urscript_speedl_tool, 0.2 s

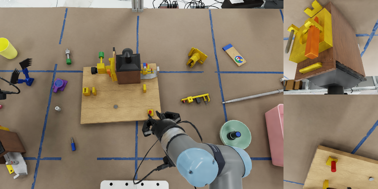R 51 660 159, -25 79 56, -92 -1 -40, 30. L -530 629 52, -3 57 -82, 100 -2 -5, 27. Camera 796, 1 94 35, 100 -1 0

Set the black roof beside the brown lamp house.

speedl(in_tool([0.000, 0.000, 0.000, 0.00, 0.00, 0.00]), a=5) # right
rq_move(167) # right
speedl(in_tool([-0.012, 0.003, -0.005, -0.07, -0.15, 0.12]), a=5) # left
rq_move(255) # left
